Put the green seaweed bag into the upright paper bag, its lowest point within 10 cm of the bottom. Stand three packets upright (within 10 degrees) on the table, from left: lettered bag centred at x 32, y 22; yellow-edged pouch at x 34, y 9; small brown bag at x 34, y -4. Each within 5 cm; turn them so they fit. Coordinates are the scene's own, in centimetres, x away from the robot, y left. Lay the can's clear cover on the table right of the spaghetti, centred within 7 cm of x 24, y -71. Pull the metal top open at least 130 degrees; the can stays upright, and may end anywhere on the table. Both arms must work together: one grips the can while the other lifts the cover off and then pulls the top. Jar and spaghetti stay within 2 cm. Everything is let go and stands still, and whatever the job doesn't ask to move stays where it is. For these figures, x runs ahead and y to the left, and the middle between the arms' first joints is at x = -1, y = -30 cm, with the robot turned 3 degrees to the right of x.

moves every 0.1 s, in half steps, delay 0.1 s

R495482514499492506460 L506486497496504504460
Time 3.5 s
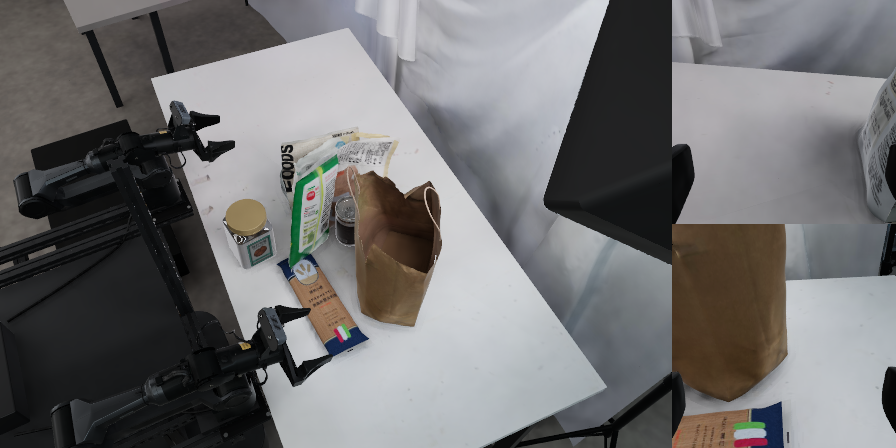C554 R494763366587526541542504409100 L431756505588522542544496410100

R492464527497484510460 L513474493493506511460
R491436549494474519469 L523456490488510517460
R490420563492468523489 L531446489486512521463
R492420569490468523500 L539444488486512523476
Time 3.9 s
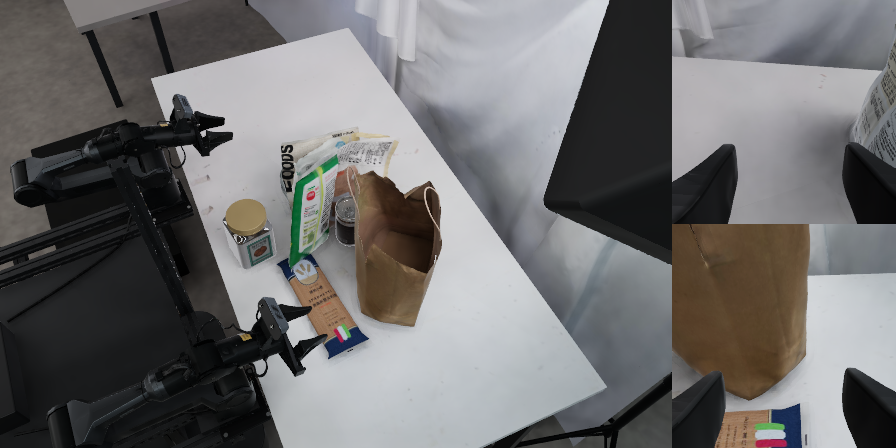C554 R493756371581533548549506413057 L433751504588529538540496409047

R496430567490472521500 L543448488484512526490
R498442566488476519500 L547454488484510526500
R498448568488478517500 L551460487484510524500
R501452570487482515500 L553466487486508523500
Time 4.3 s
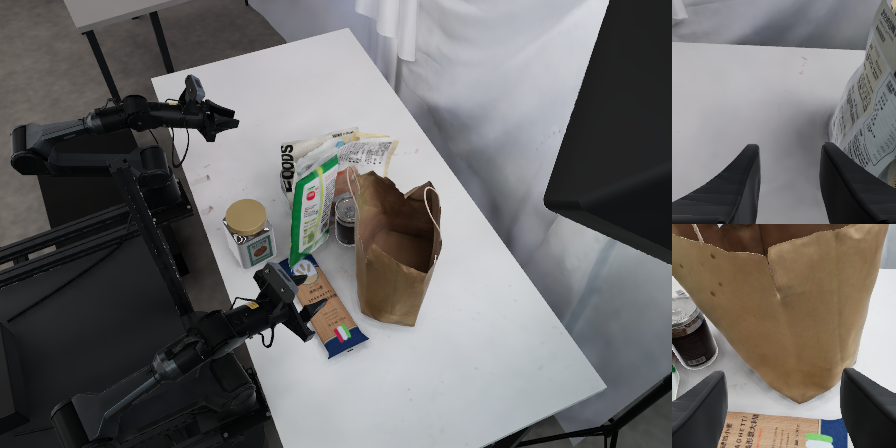C554 R491745381569542559562509422056 L439743502586542530535495407030

R503454570485486511500 L555470489490506523500
R505458572485488509500 L557474491492504523500
R503460572487488509500 L558476493494504523500
R499466576487488507500 L559480490494504523500
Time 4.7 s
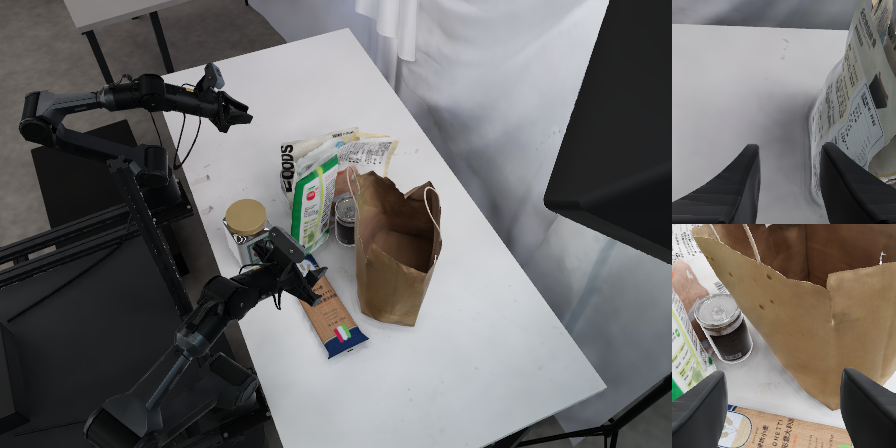C554 R490737393558552563570509429056 L448737500581554522531492405030

R495470579487488507500 L561486486496504522500
R492474581488490505500 L563490482496504520500
R490476581488492503500 L563494482496502520500
R484480582488492503500 L563498482498502520500
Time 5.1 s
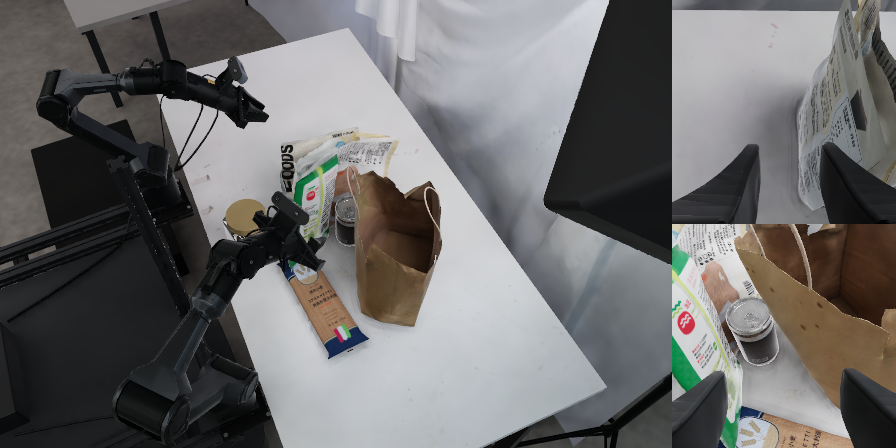C554 R488731407550559564575508435056 L459734497574565518529493405030

R481482580488492501500 L562500480498502520500
R477486580490494501500 L562504478500500518500
R475490579490494501500 L560508476500500518500
R485494552494498499500 L539504484501500512500
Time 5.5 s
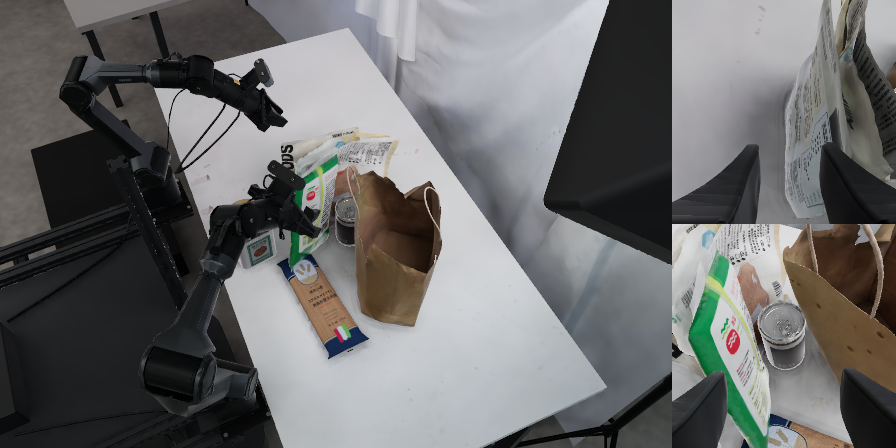C554 R484728421545564563579505438056 L470735493566574516528496404030

R484494546494498499500 L535506487501500512500
R482496544 L533508487501500510500
R482496546496498498500 L535508485501500510500
R489500533 L525506490501500508500
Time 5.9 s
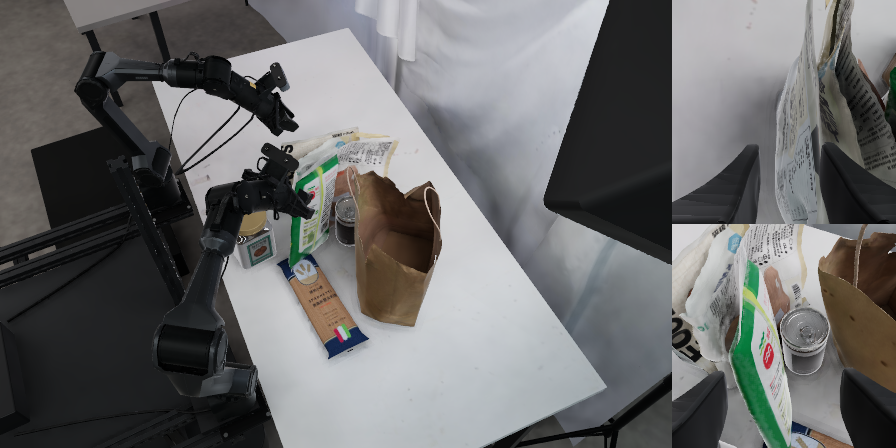C554 R480727429543565562580504440056 L476736491561578515528497404030

R490500527496498498500 L521506492501498506500
R492500523 L517506492503498506500
R492498523 L517506492503498506500
R494500521 L516504495
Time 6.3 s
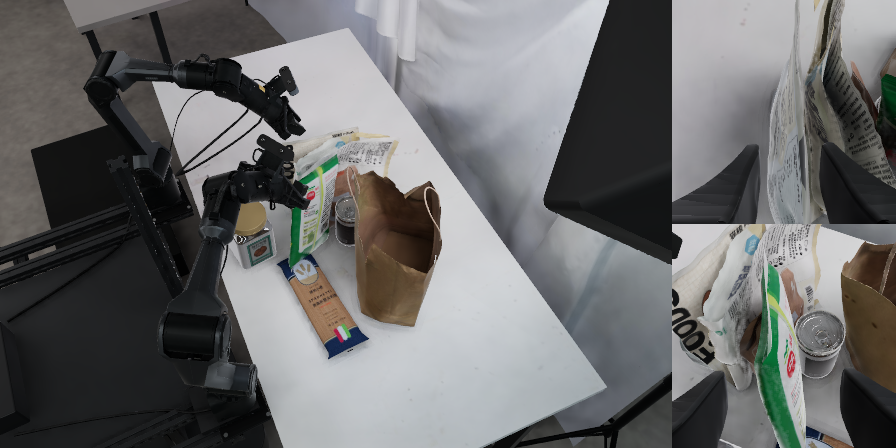C554 R478727433542566562581503441056 L479737489559579515528498404030

R496498518498500496500 L514504495500500504500
R496500518 L514504495
R496498516 L514504495500500504500
R496500516496500498500 L513504493
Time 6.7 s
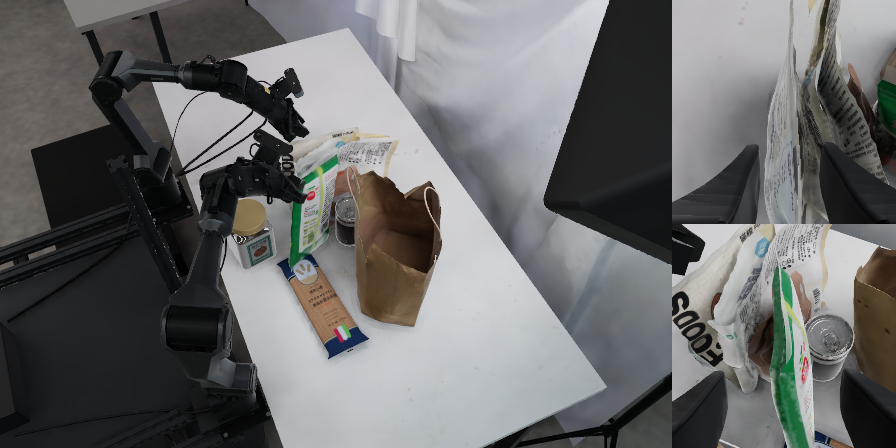C554 R476727437542566562581503442056 L481737488557580516528499404030

R499500510 L510504495
R501500506 L504502498
hold
hold
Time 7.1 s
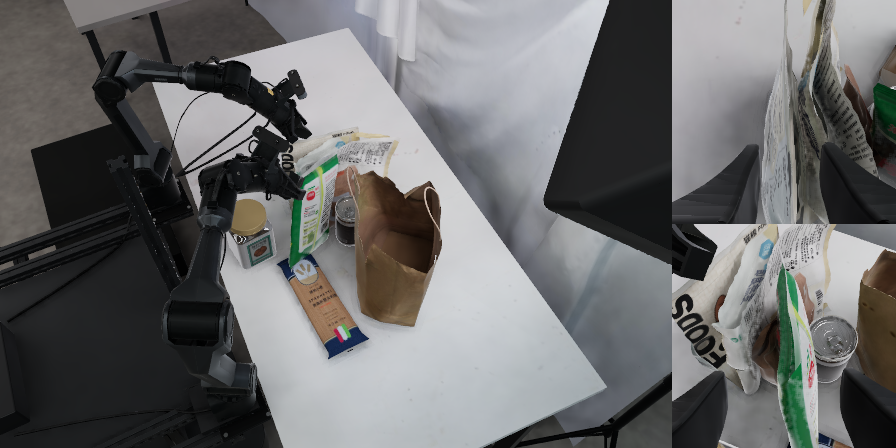C554 R476727438542567562581502442056 L482738487556581516527500404030

hold
hold
hold
hold
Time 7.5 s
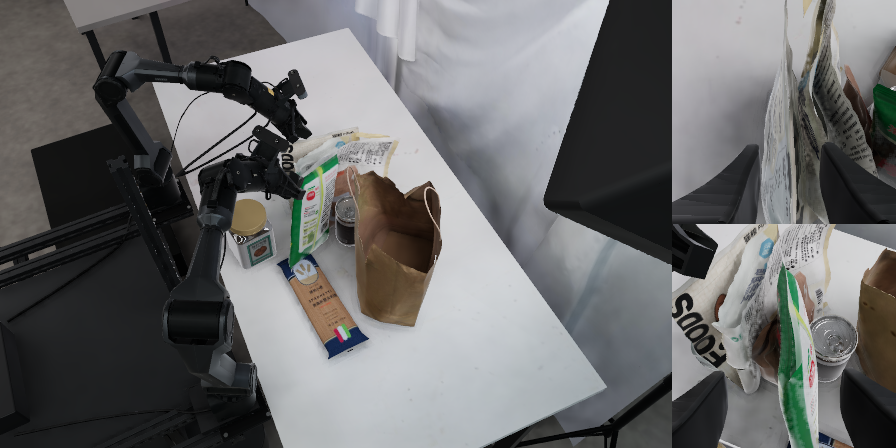C554 R476727438542567561581502442056 L482738487556581516528500404030

hold
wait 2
R509514509494500503500 L508510503499500508500
R518528516487498507500 L514522505497502514500
R527546526479496514500 L519534508496502518500
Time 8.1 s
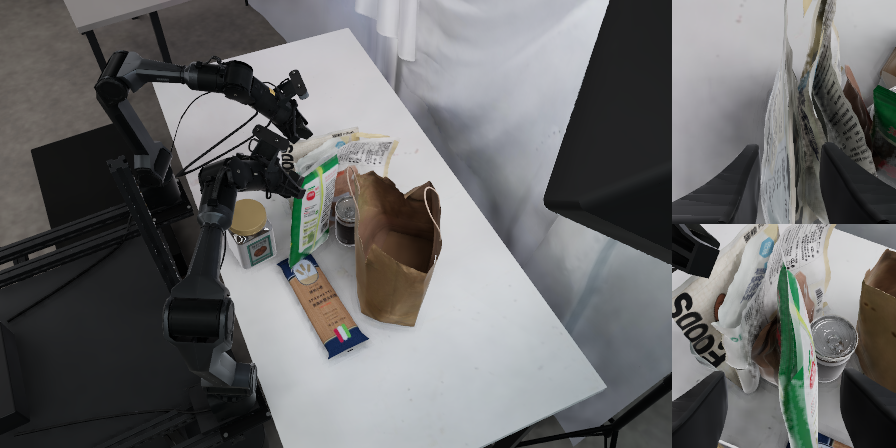C554 R476728439542568560581501442056 L483738487555582516528500404030

R531558529476496518500 L519542510494502521500
R520544520481498514500 L513530507493502515500
R516540519489498509500 L513528507495502511500
R514536519496500504500 L513526507495502509500
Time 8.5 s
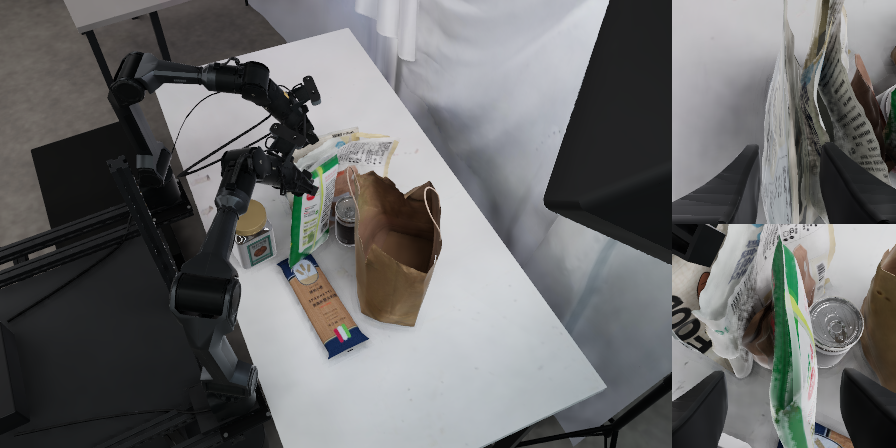C554 R480736443536578552582500443056 L486744488546587514527501404030

R516534523 L515528507497500506500
R512526519 L511520505
R510524517 L509516505
R509522513 L511514505
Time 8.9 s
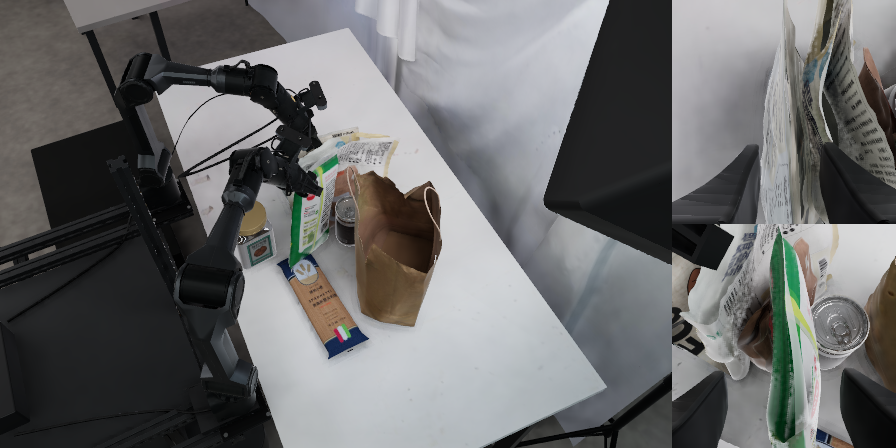C554 R482740445536579551582499443056 L488748489543589513527501404030

R509522513 L513514505
R509520511 L510516503
R509518511 L508516503
R509518509 L509516505
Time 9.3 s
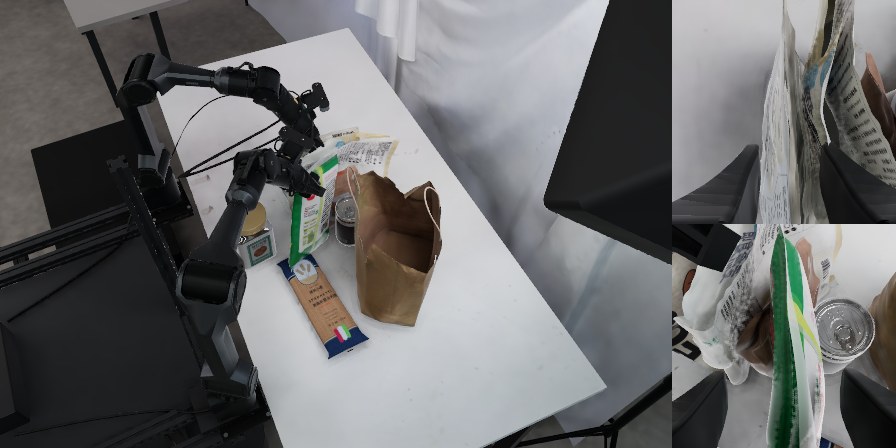C554 R483743448535579551583499444056 L489750489543589513527501404030

R509518509 L509516505
R507516507 L507514505
R505510506 L504510504
R504506502 L502508502
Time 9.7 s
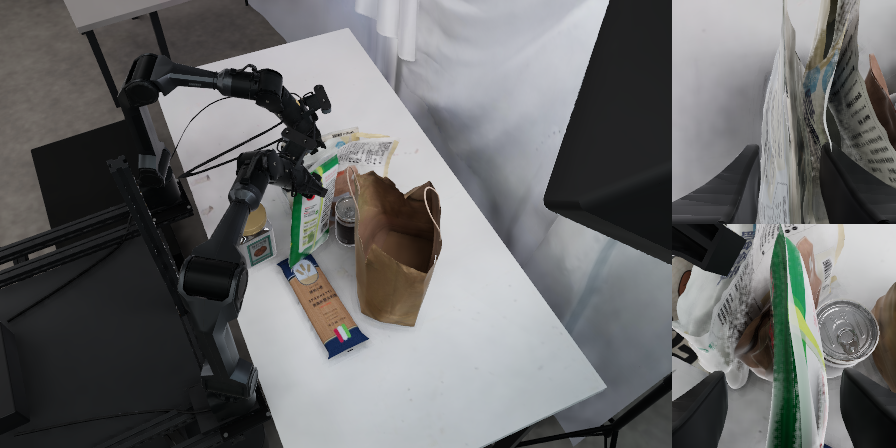C554 R484745449535579551583499444056 L490751490543589513527501404030

R504504500 L502506502
R504504500 L500504502
R502504500 L500504502
hold
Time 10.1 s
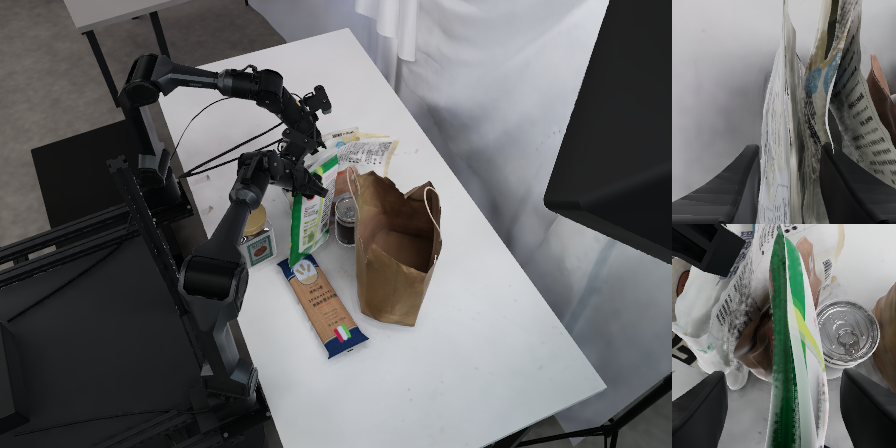C554 R484746449535579551583499443056 L490752490543589513527501404030

hold
hold
hold
hold
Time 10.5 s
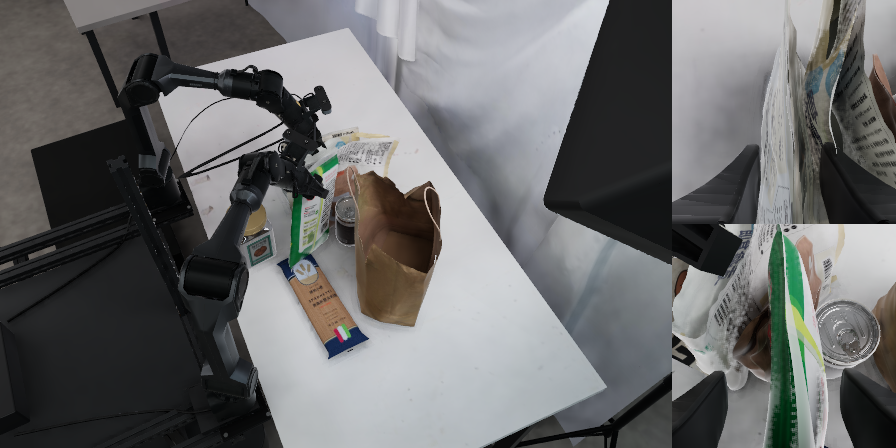C554 R485746449535579551582500443056 L490752490543589512527500404030

R500498500500500502460 L500498500500502500470
R500498500500500502460 L500498500500502500470
R500498500500500500460 L500498500500500500484
R500498500500500500477 L500498500500500500493
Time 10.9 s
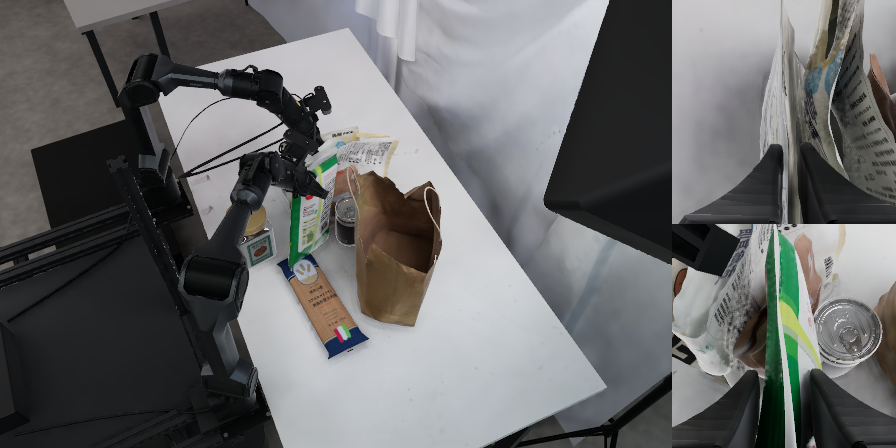C554 R484746449534579551582501443022 L490753490543589512526500404008

R500498500500500500482 L500498500500500500493
R500498500500498500483 L500498500500500500493
R500498500500500500483
R498498500500500500484
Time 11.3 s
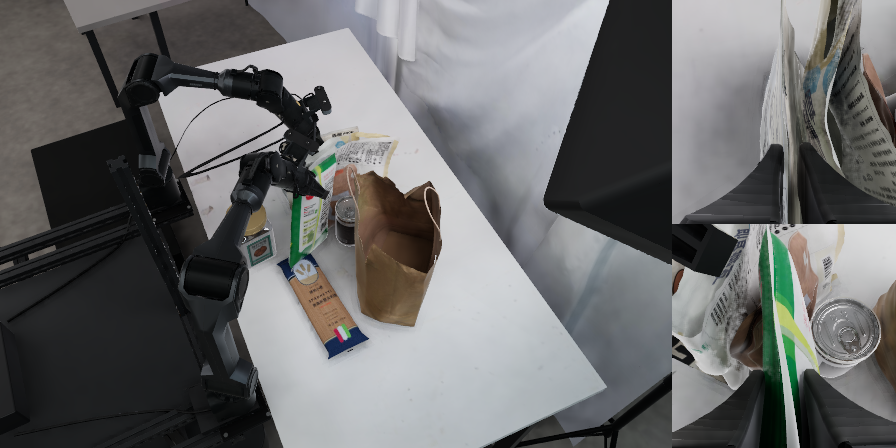C554 R485746449534579551582501443018 L490753490543589512526500404007

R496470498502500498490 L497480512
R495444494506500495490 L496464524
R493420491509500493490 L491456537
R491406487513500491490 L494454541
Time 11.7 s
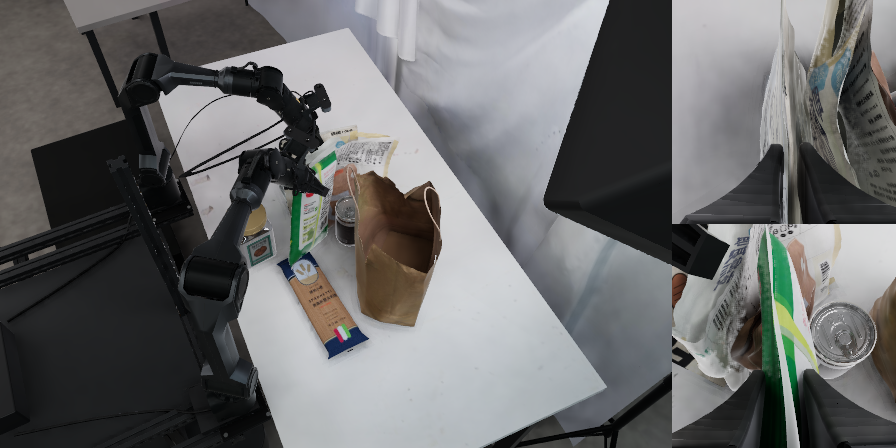C554 R485744449535579551582501442017 L490752491542590511526500404007

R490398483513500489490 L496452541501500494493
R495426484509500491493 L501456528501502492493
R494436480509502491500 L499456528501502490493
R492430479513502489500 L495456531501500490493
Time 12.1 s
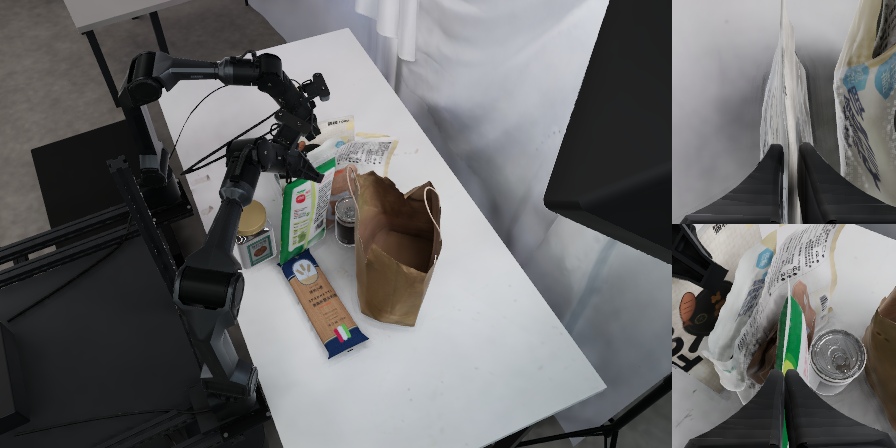C554 R483729448538573557582502443000 L487749498538592511527501404007

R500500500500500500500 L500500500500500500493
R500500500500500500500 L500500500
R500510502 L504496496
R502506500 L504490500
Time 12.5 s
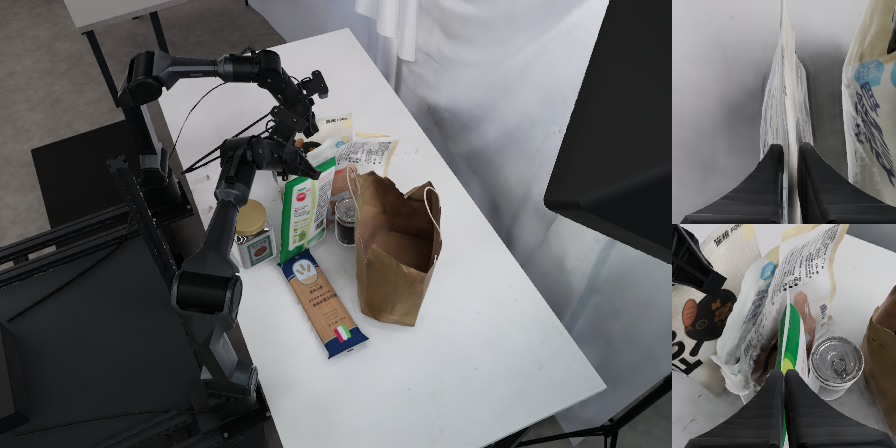C554 R482725447539571559582503443000 L486750500537592510527500404007

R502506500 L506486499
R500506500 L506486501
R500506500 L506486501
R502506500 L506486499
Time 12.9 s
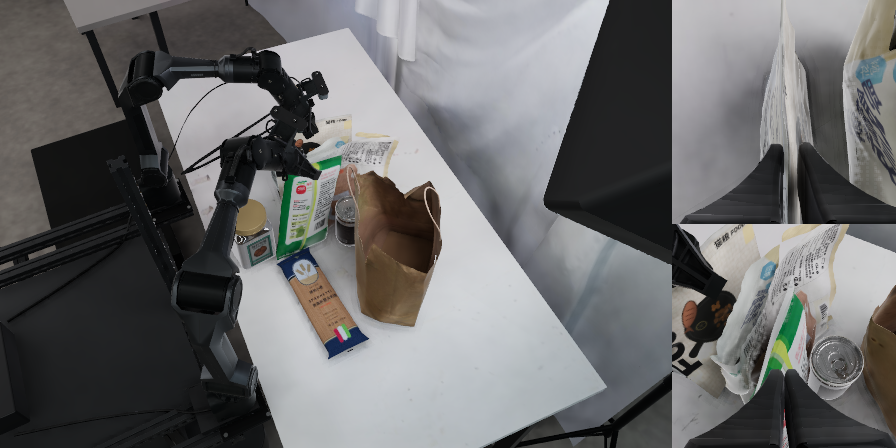C554 R482725447539571559582503443000 L486750500536593510527500404007

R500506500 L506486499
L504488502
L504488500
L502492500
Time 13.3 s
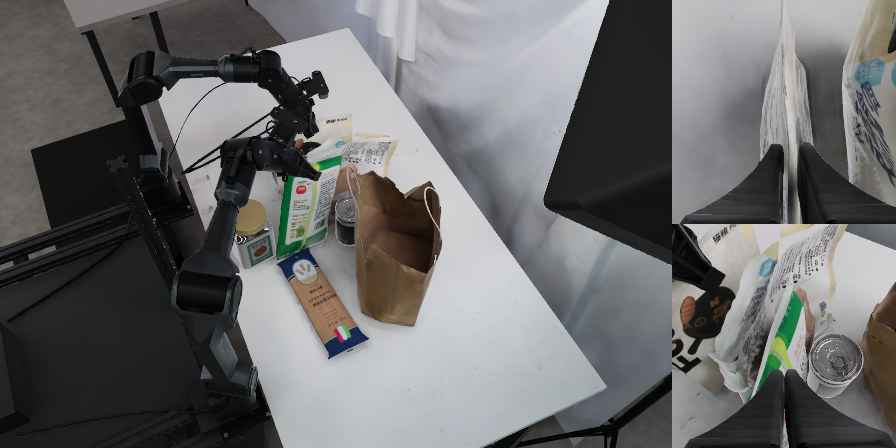C554 R482726447539571559582502443000 L486750500537592510527500404007

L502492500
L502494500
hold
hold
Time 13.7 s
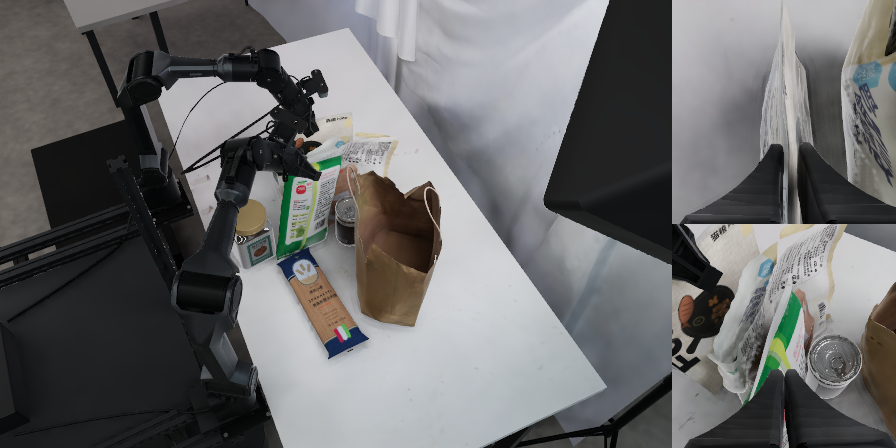C554 R482726447539571559582502443000 L486749500538592511527500404007

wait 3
R490516501498508504540
R480530500499516506540
R468550499495526511540
R464564499493532513525
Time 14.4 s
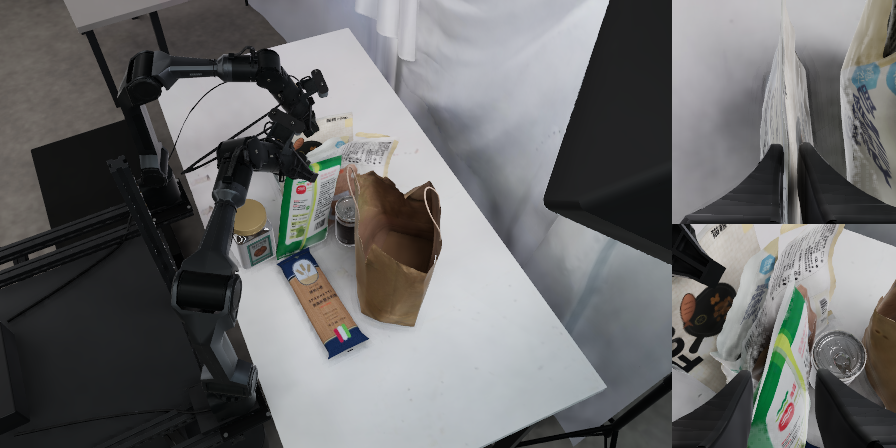C554 R480728448541571557580503440037 L487749500538592511527500404007

R484566505491526513511
R503558512489516511500
R515548515491508509500
R515530509493504507500
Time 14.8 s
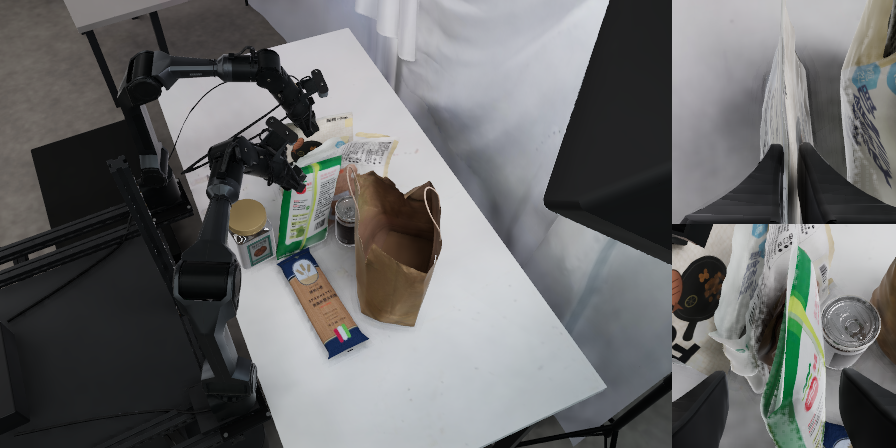C554 R477738450543576549572504431055 L487749500538592511527500404007

R513520511498502504500
R511512513
R511512513
R511514511
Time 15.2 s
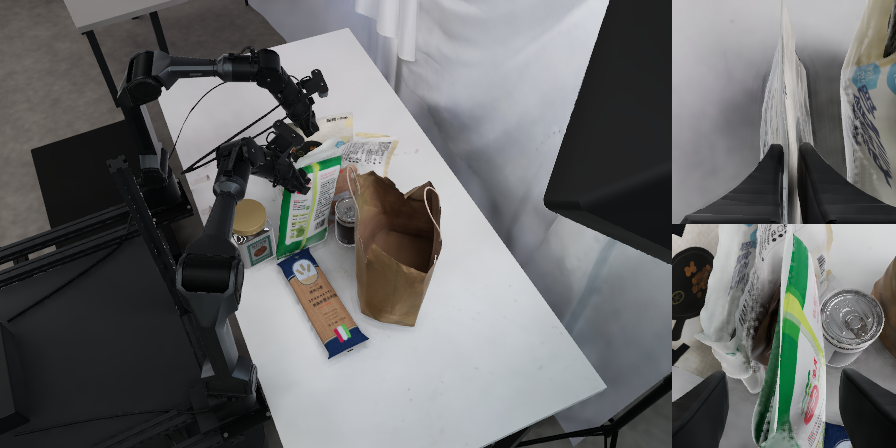C554 R478742451542578547571504430055 L487749500538592511527500404007

R511516507
R511518507
R511518507
R509514505
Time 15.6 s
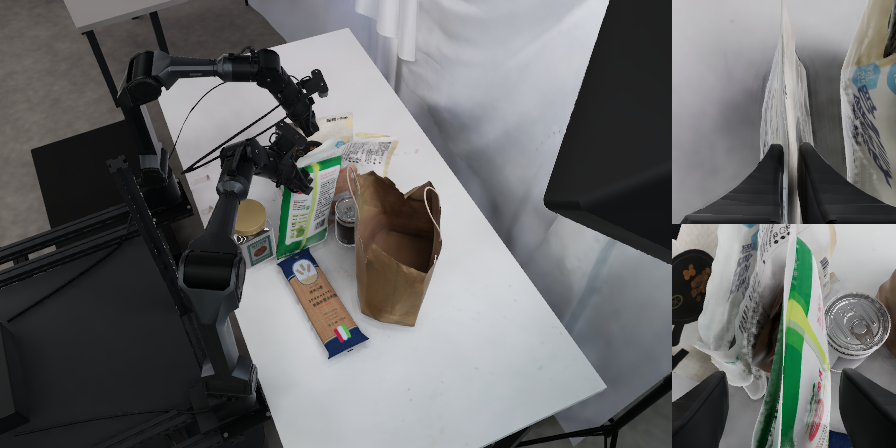C554 R480744453542578548571505430055 L487749500538592511527500404007

R506508501
R504504500
R504502498
R504502498
R504502498
R504502498
hold
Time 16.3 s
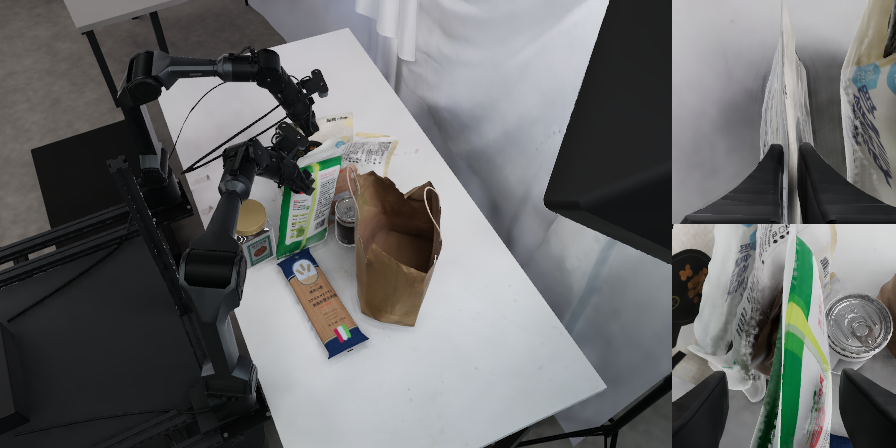C554 R480745454542578547571505430055 L487749500538592511527500404007

hold
hold
hold
R500502500498500500460
R500502500498500500460
